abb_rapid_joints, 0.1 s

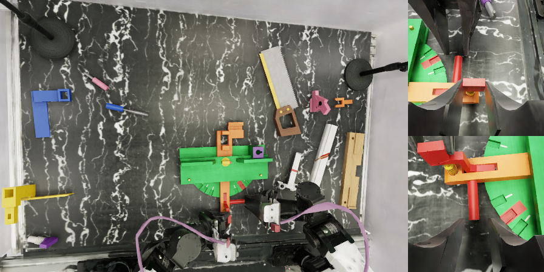R joints 21 85 32 -9 -54 -50, 207 -94 35, -3 85 -52, 100 -2 -9, 31. L joints -45 87 21 45 41 14, 170 -13 75, 4 -96 -26, -100 -5 1, 25. Camera 458 179 723, -6 -18 -98, 2 -98 18
T_ROB_R: MoveAbsJ [20.9,85.2,32.4,-8.8,-53.8,-50.1], vmax, fine, tool0;
T_ROB_R: g_MoveTo 30.8;
T_ROB_L: MoveAbsJ [-44.9,87.0,21.3,45.0,40.7,13.6], vmax, fine, tool0;
T_ROB_L: g_MoveTo 25.0;

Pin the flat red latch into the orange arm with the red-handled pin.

T_ROB_R: MoveAbsJ [20.3,83.6,33.9,-14.1,-55.7,-53.5], vmax, fine, tool0;
T_ROB_L: g_MoveTo 0.0;
